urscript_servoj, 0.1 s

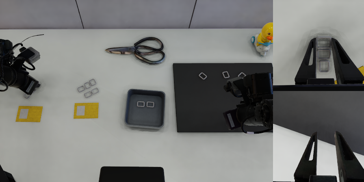R joints 5 93 -58 36 7 -15, 277 -288 72, 31 13 -94, 35 -94 -1, 27. L joints 8 119 -79 33 -16 39, 401 347 20, 32 -21 -92, -55 -83 0, 25. Camera -14 -11 855, 42 1 -91, 2 -100 0
servoj([0.0836, 1.6316, -1.0045, 0.6269, 0.1199, -0.2692]) # right
rq_move(184) # right
servoj([0.1473, 2.0700, -1.3723, 0.5690, -0.2783, 0.6891]) # left
rq_move(190) # left

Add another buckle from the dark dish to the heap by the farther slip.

rq_move(186) # right
servoj([0.1468, 2.0782, -1.3742, 0.5700, -0.2771, 0.6890]) # left
rq_move(153) # left
